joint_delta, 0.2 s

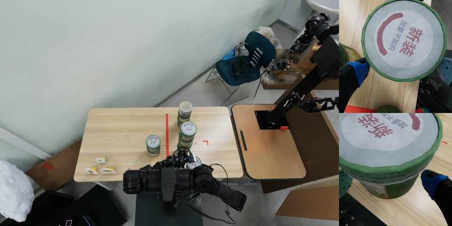R joints -41 55 -28 84 26 4 42, 138 -193 98, 75 51 -42, 57 -82 0, 85. L joints -16 -5 66 99 -18 -12 61, 154 -149 142, 10 -63 -77, -99 -16 0, 86. Camera -153 18 1322, 51 -3 -86, -3 -100 2

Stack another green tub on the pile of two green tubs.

R453534510693501412374476 L499396432665423497581480
